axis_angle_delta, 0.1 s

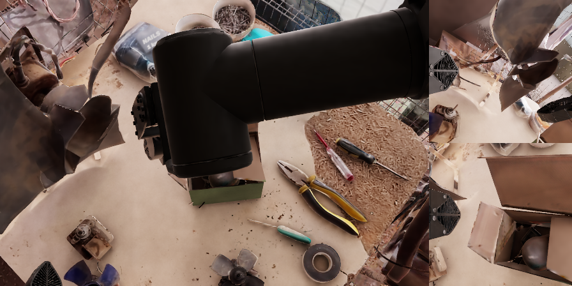R 426 114 166, 19 25 -95, -97 -6 -22, 0. L 259 298 167, 96 5 -26, -15 -71 -69, 0. Camera 168 54 831, 36 -6 -93, -16 -99 0

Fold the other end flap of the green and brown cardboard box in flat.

right position: -0.2 0.9 -3.2; rotation: 0.20 0.34 -0.92 2.7
left position: 0.0 0.0 0.0
